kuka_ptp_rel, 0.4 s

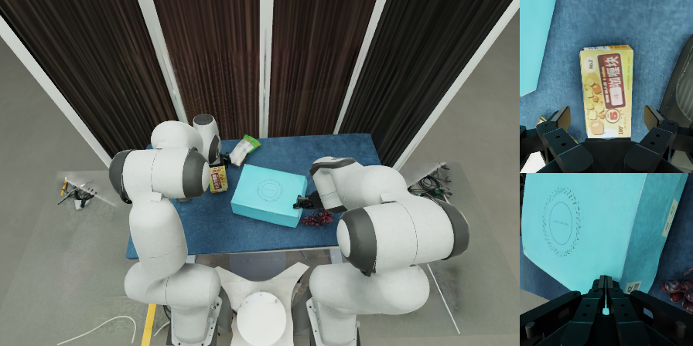R joints -5 -8 11 -163 76 141 -105, 349 -129 122, 12 61 -78, 3 -79 -61, 1. L joints -3 20 1 -128 -1 148 122, 545 228 84, 0 0 -100, -19 98 0, 85. Camera -149 8 1164, 53 2 -85, 2 -100 0

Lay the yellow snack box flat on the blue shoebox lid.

R: PTP_REL {A1 -7.57, A2 -6.70, A3 -7.21, A4 1.98, A5 -17.62, A6 -9.86, A7 6.21}
R: GRIP(0.1)
L: PTP_REL {A1 0.14, A2 5.79, A3 -0.15, A4 0.92, A5 -0.17, A6 4.45, A7 -0.31}
L: GRIP(84.8)
